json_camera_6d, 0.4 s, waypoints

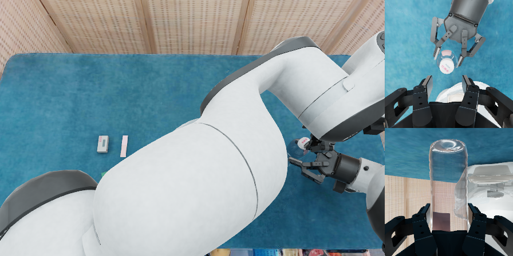R 312 70 780, -87 -33 36, -46 82 -34, 53. L 293 18 658, 3 39 92, -9 92 -38, 47. Camera 848, 1 -38 -92
{"right": {"position": [0.312, 0.070, 0.780], "rotation": [0.182, 0.462, 0.868, -0.457, 0.821, -0.341], "gripper": 0.053}, "left": {"position": [0.293, 0.018, 0.658], "rotation": [0.996, 0.073, -0.059, -0.090, 0.919, -0.384], "gripper": 0.047}}

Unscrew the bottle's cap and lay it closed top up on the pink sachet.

{"right": {"position": [0.311, 0.070, 0.780], "rotation": [0.183, 0.461, 0.868, -0.457, 0.822, -0.340], "gripper": 0.013}, "left": {"position": [0.311, 0.017, 0.656], "rotation": [0.997, 0.071, -0.022, -0.074, 0.922, -0.380], "gripper": 0.048}}
